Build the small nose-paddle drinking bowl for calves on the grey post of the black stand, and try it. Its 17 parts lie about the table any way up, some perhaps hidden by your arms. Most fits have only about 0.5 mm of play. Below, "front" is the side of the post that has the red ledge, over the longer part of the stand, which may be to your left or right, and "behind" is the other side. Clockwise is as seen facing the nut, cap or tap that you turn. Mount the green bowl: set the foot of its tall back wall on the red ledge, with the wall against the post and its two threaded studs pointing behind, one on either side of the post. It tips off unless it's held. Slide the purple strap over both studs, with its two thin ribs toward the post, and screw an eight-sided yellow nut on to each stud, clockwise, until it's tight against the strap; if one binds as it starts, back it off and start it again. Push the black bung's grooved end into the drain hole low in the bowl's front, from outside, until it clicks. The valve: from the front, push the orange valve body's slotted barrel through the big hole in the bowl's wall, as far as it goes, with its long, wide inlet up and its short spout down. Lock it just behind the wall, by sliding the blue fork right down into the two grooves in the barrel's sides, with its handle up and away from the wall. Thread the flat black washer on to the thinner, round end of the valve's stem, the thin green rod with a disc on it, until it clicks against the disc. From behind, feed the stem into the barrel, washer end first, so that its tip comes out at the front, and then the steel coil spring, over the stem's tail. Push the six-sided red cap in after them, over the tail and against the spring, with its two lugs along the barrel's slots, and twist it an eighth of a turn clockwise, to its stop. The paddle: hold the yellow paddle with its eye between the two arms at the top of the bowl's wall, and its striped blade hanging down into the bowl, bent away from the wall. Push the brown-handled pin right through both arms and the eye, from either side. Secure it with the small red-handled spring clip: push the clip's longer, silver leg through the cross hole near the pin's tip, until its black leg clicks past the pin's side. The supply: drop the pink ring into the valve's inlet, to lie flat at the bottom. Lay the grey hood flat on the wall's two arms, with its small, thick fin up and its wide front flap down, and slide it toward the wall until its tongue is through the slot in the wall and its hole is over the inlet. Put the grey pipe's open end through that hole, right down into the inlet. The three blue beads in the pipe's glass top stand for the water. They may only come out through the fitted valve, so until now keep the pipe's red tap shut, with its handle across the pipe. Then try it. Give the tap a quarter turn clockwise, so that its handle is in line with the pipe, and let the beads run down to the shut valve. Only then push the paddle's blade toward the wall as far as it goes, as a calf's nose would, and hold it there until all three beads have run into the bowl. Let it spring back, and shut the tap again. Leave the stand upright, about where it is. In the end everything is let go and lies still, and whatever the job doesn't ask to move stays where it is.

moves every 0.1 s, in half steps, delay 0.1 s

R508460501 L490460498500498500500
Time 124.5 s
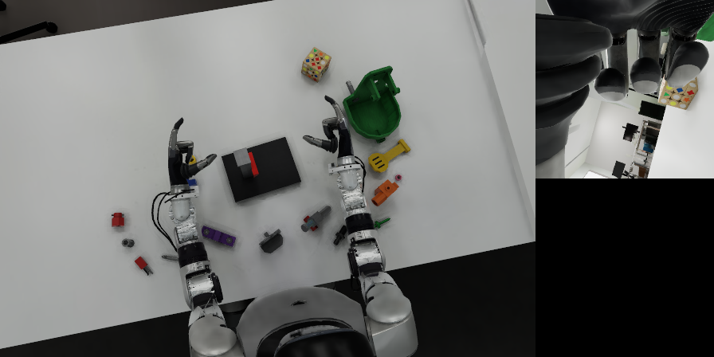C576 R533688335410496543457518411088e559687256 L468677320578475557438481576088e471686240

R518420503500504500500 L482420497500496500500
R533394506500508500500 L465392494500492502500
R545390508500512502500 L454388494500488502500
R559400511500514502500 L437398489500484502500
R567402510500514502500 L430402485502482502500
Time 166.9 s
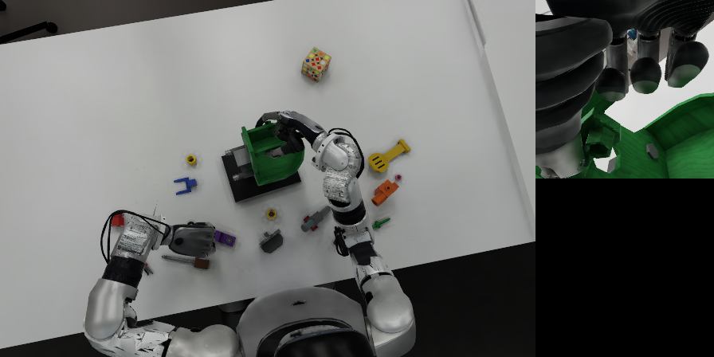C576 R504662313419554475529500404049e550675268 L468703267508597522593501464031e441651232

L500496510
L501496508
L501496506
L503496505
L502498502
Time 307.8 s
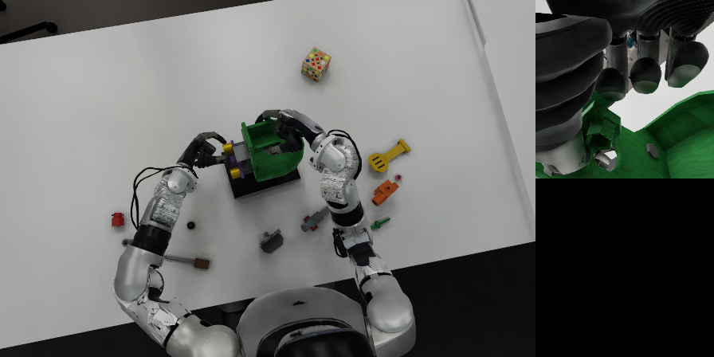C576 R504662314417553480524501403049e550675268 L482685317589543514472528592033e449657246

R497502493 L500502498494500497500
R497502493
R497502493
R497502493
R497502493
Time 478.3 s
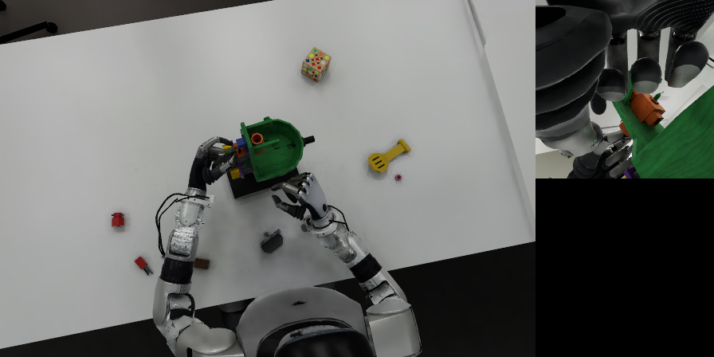C576 R508676290402510519496579439016e570692236 L487669312592478534466501594022e457682232

L474498489
L461500493
L437510489492486499500
L422520482486482501500
L418530473475476504500
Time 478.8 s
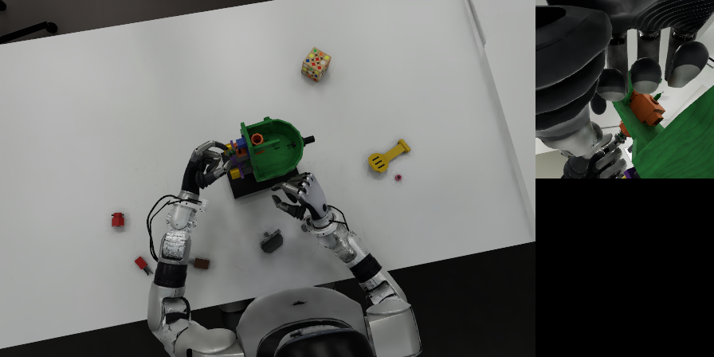C576 R508676290402510519496579439016e570692236 L483668308593478530470500595022e455681229

L416536469469472505500
L435526478475476504500
L432524482473476505506
L423530478468472506506
L432530482473474505500
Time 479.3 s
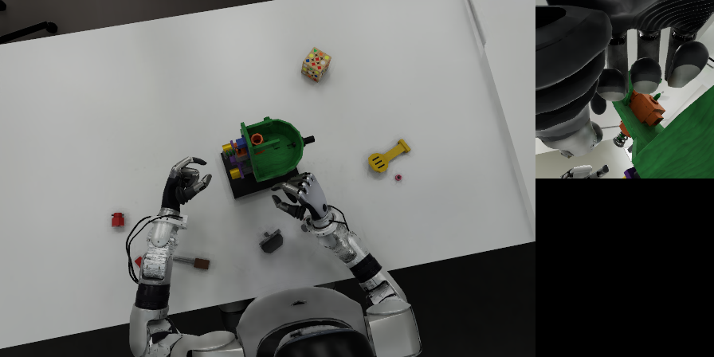C576 R508676290402510519496579439016e570692236 L472674301590489542460516590025e449677220

L432528482473474505500
L420532480470472507500
L428530481474474508500
L426528481474474508506
L416532479468472508506
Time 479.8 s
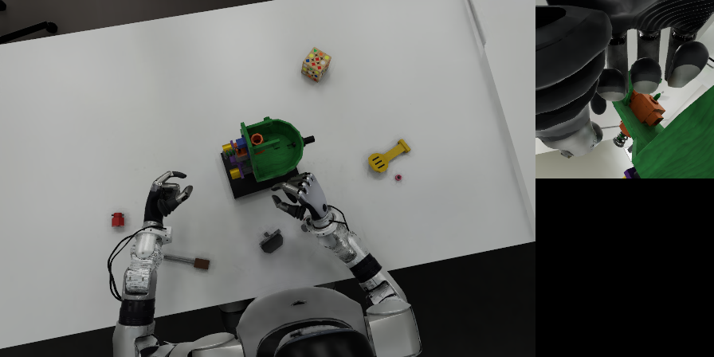C576 R508676290402510519496579439016e570692236 L461680297585501553449530581027e445671213

L424528480472474507500
L420530481472472507500
L413534476468470510500
L420530480474472510500
L419530477472472509506
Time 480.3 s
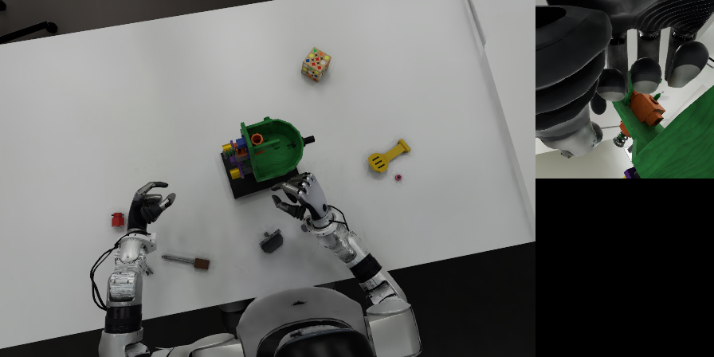C576 R508676290402510519496579439016e570692236 L450685293578516561439542567029e443666211

L411534476468470510506
L421528478472474509500
L421528476472472509500
L414534472468472510500
L421526476472474511500
